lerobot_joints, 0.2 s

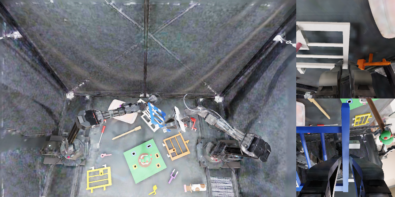R joints -37 -23 24 49 62 124, 92 -107 313, -26 76 -59, -96 -17 20, 12. L joints 29 33 -8 11 37 -22, 298 -38 50, 31 -36 -88, 74 67 -1, 9. Camera -197 -1 1249, 44 -2 -90, 2 -100 3
{"right_j1.pos": -36.8, "right_j2.pos": -22.8, "right_j3.pos": 24.2, "right_j4.pos": 49.3, "right_j5.pos": 61.6, "right_j6.pos": 124.3, "right_grip.pos": 18, "left_j1.pos": 29.1, "left_j2.pos": 33.0, "left_j3.pos": -7.7, "left_j4.pos": 11.5, "left_j5.pos": 36.5, "left_j6.pos": -21.7, "left_grip.pos": 14}

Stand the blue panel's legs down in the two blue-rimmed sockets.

{"right_j1.pos": -36.7, "right_j2.pos": -22.5, "right_j3.pos": 23.7, "right_j4.pos": 49.9, "right_j5.pos": 61.1, "right_j6.pos": 124.7, "right_grip.pos": 0, "left_j1.pos": 28.8, "left_j2.pos": 33.6, "left_j3.pos": -7.4, "left_j4.pos": 11.6, "left_j5.pos": 36.4, "left_j6.pos": -22.0, "left_grip.pos": 0}
